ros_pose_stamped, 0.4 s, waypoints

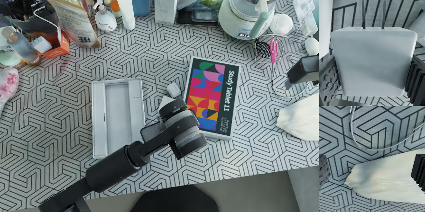R 482 -433 104, 0 -1 -100, -2 -100 1, 80. L 395 -5 60, 0 1 -100, 22 -97 -1, 49. Camera 248 46 840, 31 -5 -95, -17 -99 0
right_pose: {position: {x: 0.4824, y: -0.4334, z: 0.1043}, orientation: {x: 1.000, y: -0.011, z: -0.001, w: 0.003}}
right_gripper: {position: 0.0800}
left_pose: {position: {x: 0.3954, y: -0.0046, z: 0.0599}, orientation: {x: -0.994, y: -0.113, z: 0.000, w: 0.005}}
left_gripper: {position: 0.0492}

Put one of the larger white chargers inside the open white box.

right_pose: {position: {x: 0.4829, y: -0.4335, z: 0.1045}, orientation: {x: 1.000, y: -0.011, z: -0.001, w: 0.003}}
left_pose: {position: {x: 0.3973, y: -0.0050, z: 0.0759}, orientation: {x: -0.994, y: -0.109, z: -0.003, w: -0.001}}
left_gripper: {position: 0.0061}
